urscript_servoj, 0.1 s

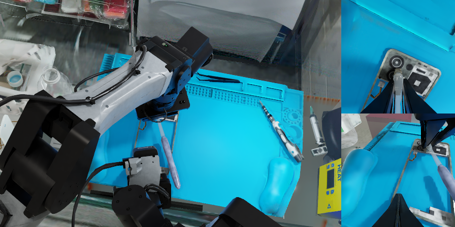R joints 54 115 35 48 32 19, 317 36 21, 85 27 -45, 30 -95 -1, 0. L joints -31 138 117 -60 -10 -54, 445 15 30, 21 7 -98, 39 -92 2, 12. Camera 0 3 852, 47 -2 -88, 12 -99 9
servoj([0.9461, 2.0071, 0.6151, 0.8367, 0.5602, 0.3352]) # right
rq_move(255) # right
servoj([-0.5459, 2.4132, 2.0336, -1.0441, -0.1727, -0.9392]) # left
rq_move(224) # left

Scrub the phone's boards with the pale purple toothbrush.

servoj([0.9427, 2.0111, 0.6053, 0.8216, 0.5482, 0.3308]) # right
servoj([-0.4823, 2.3528, 1.9313, -1.0022, -0.1858, -0.8666]) # left
rq_move(255) # left
